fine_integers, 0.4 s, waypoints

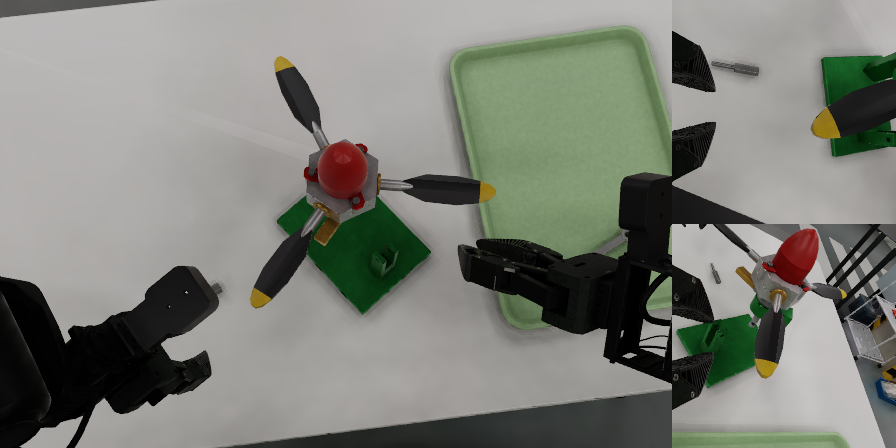R 380 -115 161, 51 60 -61, 25 -79 -56, 29. L 322 199 99, 24 -29 -93, -86 -51 -5, 30. Camera 151 55 1082, 28 -3 -96, -10 -99 0
38037,-11542,16118,-23499,-874,-7825,2891,32190,19885,9877,25610,-14688,5370,2953

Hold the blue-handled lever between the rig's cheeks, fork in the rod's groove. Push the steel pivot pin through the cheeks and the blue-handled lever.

37982,-16668,12272,-26814,3799,-5538,2886,40084,17836,5080,26082,-17438,-63,2924
